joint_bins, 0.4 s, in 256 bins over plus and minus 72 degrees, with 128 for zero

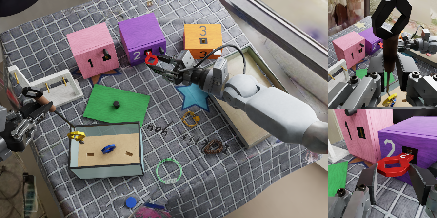R joints -16 64 -44 50 62 19 -29, 673 5 79, 58 80 -16, 79 -60 -12, 40. L joints 113 -23 -86 -127 -78 32 24, 427 255 376, 68 -62 -38, -62 -77 15, 17. Camera 109 68 987, 40 -7 -92, -17 -99 0

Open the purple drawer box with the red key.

126 124 128 134 127 128 131 75 128 128 128 128 128 128 128 0
